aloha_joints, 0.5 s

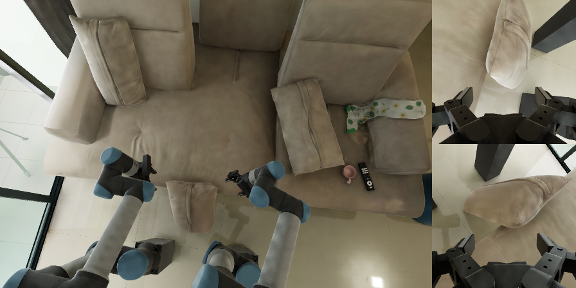R joints -203 -96 122 -91 -65 185, 377 -154 151, -18 54 -82, 59 73 35, 85. L joints -186 -97 124 -111 -117 68, 370 232 154, -15 -44 -89, -93 -24 28, 85. Camera 198 -88 1300, 32 3 -95, 10 -100 0
[-3.252, -1.688, 2.171, -1.933, -2.042, 1.183, 1.00, -3.550, -1.672, 2.124, -1.590, -1.134, 3.222, 1.00]

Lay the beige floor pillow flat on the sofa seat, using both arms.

[-3.228, -1.609, 2.163, -1.938, -2.097, 1.302, 1.00, -3.547, -1.603, 2.138, -1.599, -1.074, 3.605, 1.00]
